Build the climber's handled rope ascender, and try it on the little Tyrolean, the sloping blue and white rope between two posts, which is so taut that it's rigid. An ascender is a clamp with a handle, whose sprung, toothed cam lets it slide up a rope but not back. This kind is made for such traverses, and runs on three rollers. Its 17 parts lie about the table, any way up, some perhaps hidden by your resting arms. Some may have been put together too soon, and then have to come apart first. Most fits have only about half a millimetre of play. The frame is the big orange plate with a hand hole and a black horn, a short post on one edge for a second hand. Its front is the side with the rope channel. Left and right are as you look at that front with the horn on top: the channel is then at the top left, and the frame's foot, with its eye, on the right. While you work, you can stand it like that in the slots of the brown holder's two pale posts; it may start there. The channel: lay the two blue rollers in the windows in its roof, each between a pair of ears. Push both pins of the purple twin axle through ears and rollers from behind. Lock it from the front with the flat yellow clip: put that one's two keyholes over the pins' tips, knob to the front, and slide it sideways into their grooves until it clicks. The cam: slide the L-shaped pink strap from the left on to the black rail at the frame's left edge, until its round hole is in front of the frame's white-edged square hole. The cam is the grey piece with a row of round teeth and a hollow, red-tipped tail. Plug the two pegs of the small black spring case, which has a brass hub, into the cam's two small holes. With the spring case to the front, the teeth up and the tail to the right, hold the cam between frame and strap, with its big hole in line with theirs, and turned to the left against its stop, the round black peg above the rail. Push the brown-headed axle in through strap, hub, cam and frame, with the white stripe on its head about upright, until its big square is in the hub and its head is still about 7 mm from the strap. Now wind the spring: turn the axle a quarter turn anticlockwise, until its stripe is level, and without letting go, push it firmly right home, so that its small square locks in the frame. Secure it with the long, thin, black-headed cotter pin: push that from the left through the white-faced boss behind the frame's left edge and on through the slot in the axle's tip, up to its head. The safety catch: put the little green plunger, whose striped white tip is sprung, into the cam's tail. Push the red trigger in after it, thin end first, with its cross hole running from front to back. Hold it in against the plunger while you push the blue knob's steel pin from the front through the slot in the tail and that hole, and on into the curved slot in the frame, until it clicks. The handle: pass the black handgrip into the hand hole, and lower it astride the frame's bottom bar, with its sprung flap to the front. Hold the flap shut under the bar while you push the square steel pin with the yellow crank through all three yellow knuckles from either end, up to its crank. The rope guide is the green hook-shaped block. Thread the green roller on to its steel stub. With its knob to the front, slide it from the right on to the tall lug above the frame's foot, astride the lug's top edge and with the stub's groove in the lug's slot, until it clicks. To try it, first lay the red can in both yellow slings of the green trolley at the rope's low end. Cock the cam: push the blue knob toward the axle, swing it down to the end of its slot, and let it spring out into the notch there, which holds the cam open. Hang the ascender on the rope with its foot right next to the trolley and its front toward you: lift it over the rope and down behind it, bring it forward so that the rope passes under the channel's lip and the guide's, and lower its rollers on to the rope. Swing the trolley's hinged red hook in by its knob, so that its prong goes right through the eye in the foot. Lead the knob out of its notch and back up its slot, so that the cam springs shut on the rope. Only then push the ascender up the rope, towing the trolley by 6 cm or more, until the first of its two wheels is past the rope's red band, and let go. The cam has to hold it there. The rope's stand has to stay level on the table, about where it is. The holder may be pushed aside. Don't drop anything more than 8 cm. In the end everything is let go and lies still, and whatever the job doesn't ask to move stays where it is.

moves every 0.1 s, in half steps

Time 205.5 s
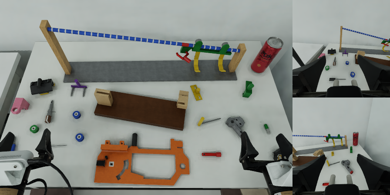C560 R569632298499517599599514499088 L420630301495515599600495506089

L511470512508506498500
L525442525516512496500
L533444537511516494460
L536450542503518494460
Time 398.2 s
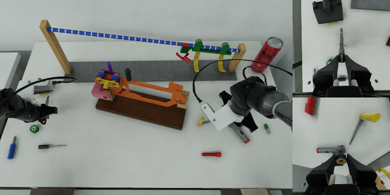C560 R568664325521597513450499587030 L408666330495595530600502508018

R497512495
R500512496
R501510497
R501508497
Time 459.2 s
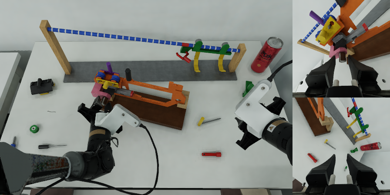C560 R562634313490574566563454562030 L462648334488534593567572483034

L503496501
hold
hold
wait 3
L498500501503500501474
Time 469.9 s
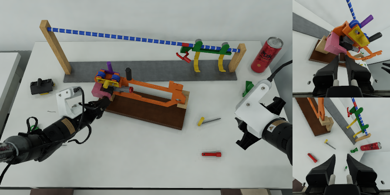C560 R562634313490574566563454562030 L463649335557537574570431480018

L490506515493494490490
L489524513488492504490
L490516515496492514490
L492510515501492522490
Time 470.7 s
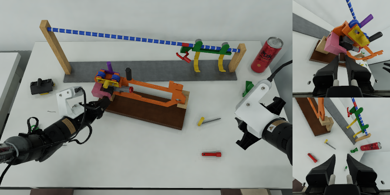C560 R562634313490574566563454562030 L463649335555538574572433480018

L500480521507498496490
L498486522503498494490
L496490522501496493490
L496488522502496495490
L495488521
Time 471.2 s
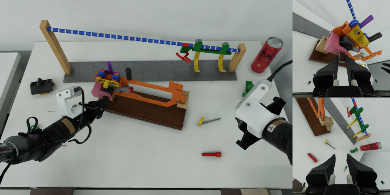C560 R562634313490574566563454562030 L463649335556537574570432480018

L496488522
L496488522
L496488522
L495488521
L495490521
L496488522
L496488522
L496488522
L496488522
L496488522
L496488522504496498490
L498494510502498499490
L502500499500500500490
L503500501500500500515
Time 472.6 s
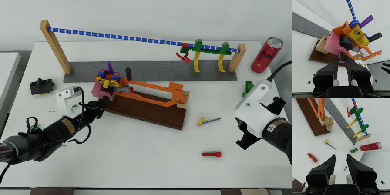C560 R562634313490574566563454562030 L463649335557537574570432480018

L501500502500500500515
L501500502500500500510
L496502502
L495504503
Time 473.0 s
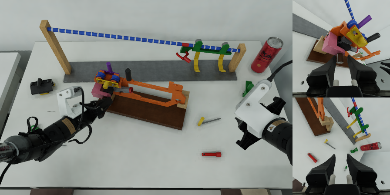C560 R562634313490574566563454562030 L464648335558536573569431479031

L495504503
L485508492
L477510483495498503500
L475510475493498504500
L477506474493498504500
L481506481495498503500
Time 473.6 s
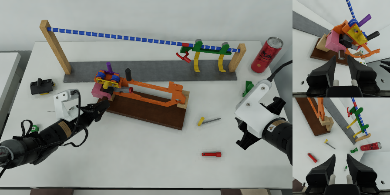C560 R562634313490574566563454562030 L462648332558537572570432479031

L481494485498496501500
L481480485504496498500
L485484488
L486496491
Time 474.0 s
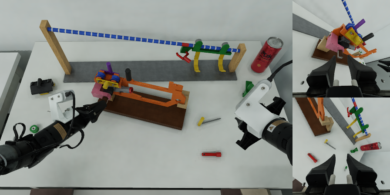C560 R562634313490574566563454562030 L460646330558536573570432478031

L490502494
L491504496
L494504497
L494504497
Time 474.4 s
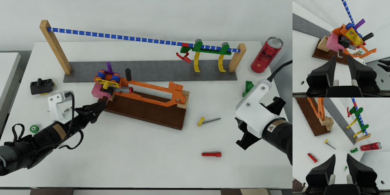C560 R562634313490574566563454562030 L460646330558536573570432478031

L495502498
L496502500
L496502500
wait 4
L486500507491494509500
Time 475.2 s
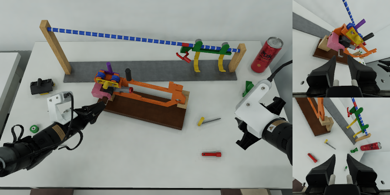C560 R562634313490574566563454562030 L459646329557537574570432480031

L473498512483490516500
L444484527483476516500
L422470541489464513500
L394480547489450513500
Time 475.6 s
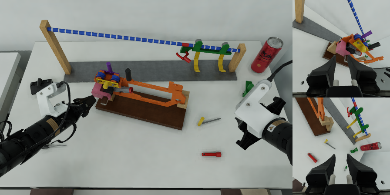C560 R562634313490574566563454562030 L450643333542546578576436496031

L374494549485442515500
L359514536478436514500
L349522526473432512500
L350532507467432511500
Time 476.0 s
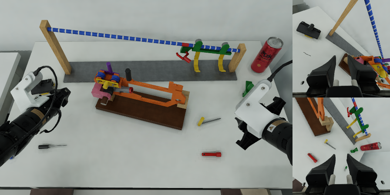C560 R562634313490574566563454562030 L427644338510557582575442531031

L353538492464434508500
L367548471457440505500
L379556455454442502500
L397560439449448498500
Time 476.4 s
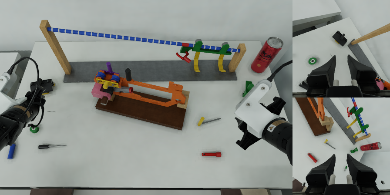C560 R562634313490574566563454562030 L406651334483572567557452567031

L411562430446450492500
L435560419445456486500
L451558411442458481500
L473552406443464474500
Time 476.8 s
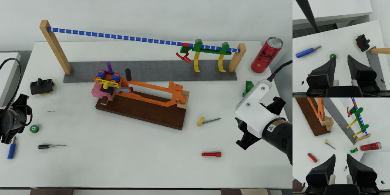C560 R562634313490574566563454562030 L396658323476587544534465587031

L490548404443468469500
L511540406444472462500
L527534406445476457500
L542522417451480449500
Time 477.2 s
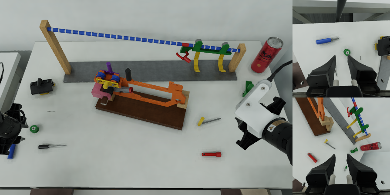C560 R562634313490574566563454562030 L397663310492598516507484598031

L552514427456482446500
L554506444464486449500
L554502456470490452500
L541502467478494462500
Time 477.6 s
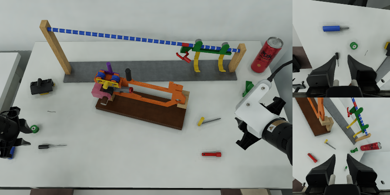C560 R562634313490574566563454562030 L402663307513599508494493600031

L533504473482498471500
L524506473484502479500
L523506470483504484500
L523506467482506487500
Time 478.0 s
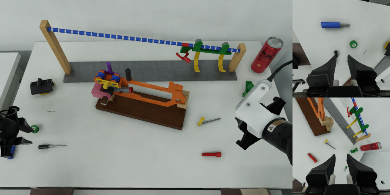C560 R562634313490574566563454562030 L402663308518598509492493599031

L523506467482506487500
L523506467482506487500
L522506465482504487500
L520504469485504488500
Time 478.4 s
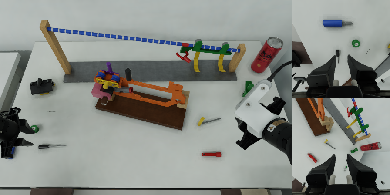C560 R562634313490574566563454562030 L404664306521598505492496600031

L515502476489504492500
L511500483493502495500
L506500490495502498500
L503500494
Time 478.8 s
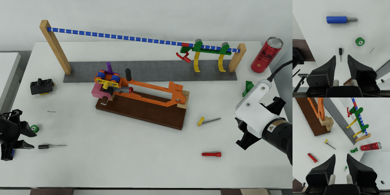C560 R562634313490574566563454562030 L405664304524597502493500600031

L500500496
hold
hold
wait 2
L502520508505498504500
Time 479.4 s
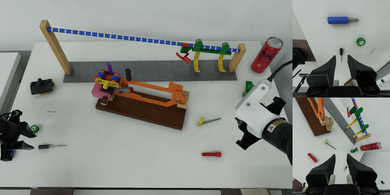C560 R562634313490574566563454562030 L405664303523597501494501600031

L501538515508496507500
L501538515508496507500
L506536511505496504500
L512530505
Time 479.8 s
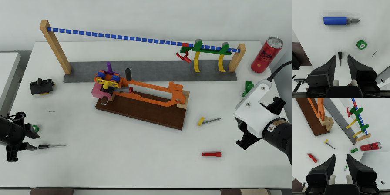C560 R562634313490574566563454562030 L405669304520598503493499600031

L513528502
L513524502501498497500
L511522503
L510518502
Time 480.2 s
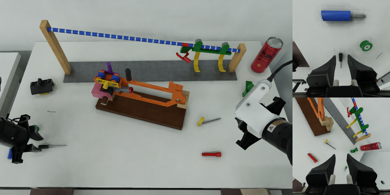C560 R562634313490574566563454562030 L407673304521598502492500600031

L510518502500500500500
L510516502
L509514500
L508512498499500498500
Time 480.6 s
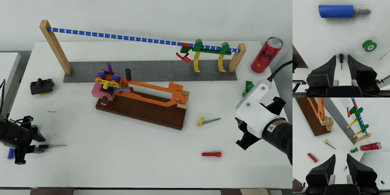C560 R562634313490574566563454562030 L408675304521598501493501600031

L506510499
L505506502
L505504502
L504502503
L504502503
L504502503
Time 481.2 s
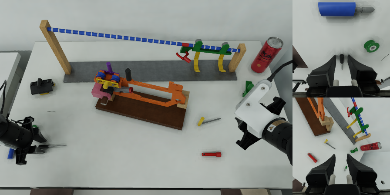C560 R562634313490574566563454562030 L408675303522598500492501600031

L504502503
hold
hold
hold
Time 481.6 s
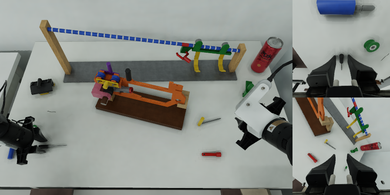C560 R562634313490574566563454562030 L409676304522598501492501600031

hold
L500500500500500500468
L500500500500500500468
L500500500500500500483
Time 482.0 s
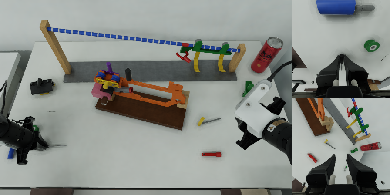C560 R562634313490574566563454562030 L409676304522598501492501600011

L500500500500500500490
L500500500500500500490
L500500500500500500490
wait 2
L504488491496500497490
L511474483492502493490
L507460487493502495490
L498452496497500499490
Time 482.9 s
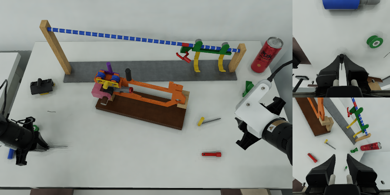C560 R562634313490574566563454562030 L411673302525597498493504600011

L489456506503498505490
L485462510506496508490
L488474507505496504490
L491484505
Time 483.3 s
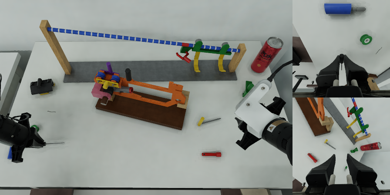C560 R562634313490574566563454562030 L410668303523597501492501600011

L494490501
L494490501
L494490501
L494490501
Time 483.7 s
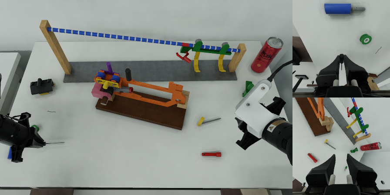C560 R562634313490574566563454562030 L409668304523597501492501600011

L496492500
L496496500
hold
hold
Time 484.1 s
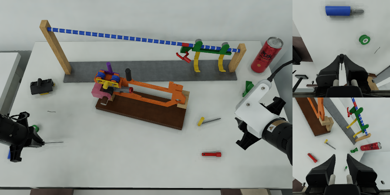C560 R562634313490574566563454562030 L409667304522597501492501600011

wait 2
L506490537515504499490
L514482574528508497490
L528470612544514493490
L542462634553520490490
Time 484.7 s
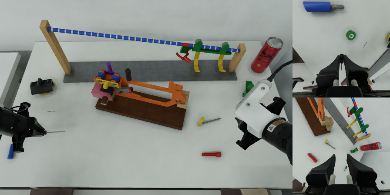C560 R562634313490574566563454562030 L411664314525596514496487599011

L551456643557524488490
L555450647560524489490
L556444645559524491490
L554440641559520491490
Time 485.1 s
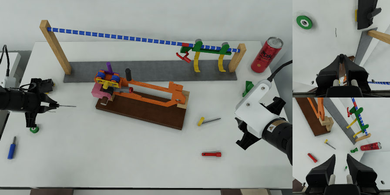C560 R562634313490574566563454562030 L419657336535587536508459591011

L550442625554518494490
L546444613550514496490
L539450595544510497490
L531454583540506499490
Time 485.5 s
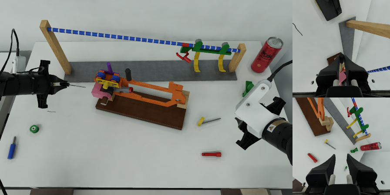C560 R562634313490574566563454562030 L427651352541576551515439578011

L532466565532502501490
L534474552528502501490
L536484533521504500490
L534488518513504500490
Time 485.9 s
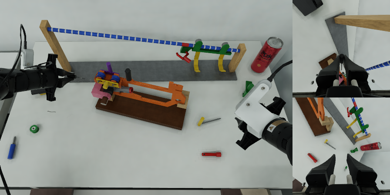C560 R562634313490574566563454562030 L432650358543570557519431570011

L522488511509502500490
L513488507506500499490
L505486509506498499490
L504486507508496498490
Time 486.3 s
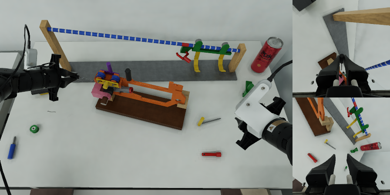C560 R562634313490574566563454562030 L434651358544570557520431570011

L505486509508496498490
L503484510506496499490
L502484508506498499490
L502486504
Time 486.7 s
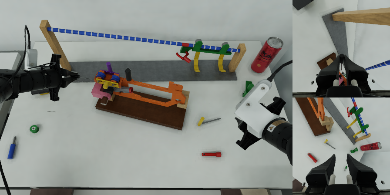C560 R562634313490574566563454562030 L434651359543569558519430569011

L502486504
L501490502
L501496502
hold
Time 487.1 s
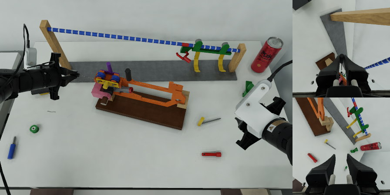C560 R562634313490574566563454562030 L434649359543568559519429568011

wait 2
L505498497499502498490
L512498496498504496490
L515500494498506496490
L513500495498504496490
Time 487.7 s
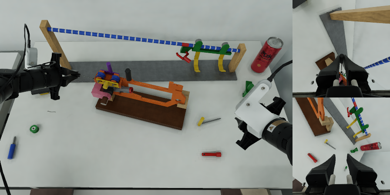C560 R562634313490574566563454562030 L435649359544568559519429568011

L512500496
L508500498
L505500497
L505500497
L505500497
L504500498
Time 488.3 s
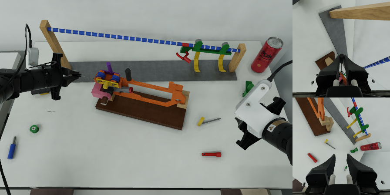C560 R562634313490574566563454562030 L436649359545568558519429568011

L504500498
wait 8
L502500499
L504502498
L505502497
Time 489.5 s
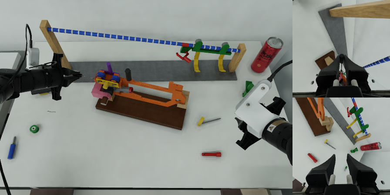C560 R562634313490574566563454562030 L436649359546568558519429568011

L505502497
L505502497
L504502498
L504502498
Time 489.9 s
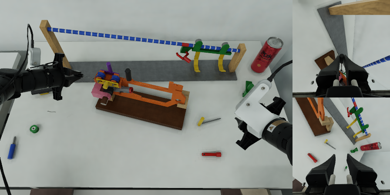C560 R562634313490574566563454562030 L437649359546567558519429568011

L504502495
L509504495
L511504494
L515502494
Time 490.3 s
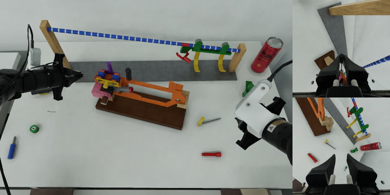C560 R562634313490574566563454562030 L438649359545568558519429568011

L519502492
L513502495
L505502497
hold
